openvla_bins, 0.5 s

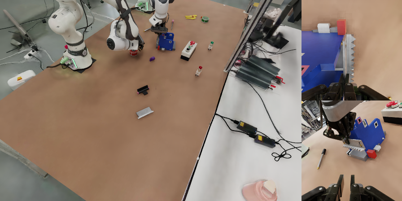R -64 -449 1287, 53 -30 80, 53 85 -4, 17. L 71 -542 1382, -3 31 95, -99 -13 1, 4. Camera 863, 6 -60 -80

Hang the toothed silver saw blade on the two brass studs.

128 128 128 128 128 128 50 128 128 128 128 128 128 0
